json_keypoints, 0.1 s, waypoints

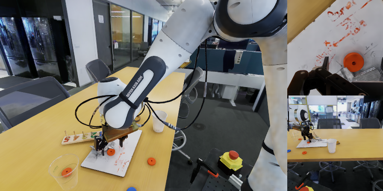R 533 178 34, -1 3 -100, 20 98 3, 87. Camera 115 451 547, 59 -68 -42, -74 -67 3
{"arm": {"points": [533.5, 174.1, 153.6, 522.0, 125.1, 32.2, 543.4, 230.2, 35.2]}}

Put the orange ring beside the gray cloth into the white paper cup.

{"arm": {"points": [538.3, 176.4, 142.9, 527.0, 123.6, 23.0, 549.4, 228.8, 22.8]}}
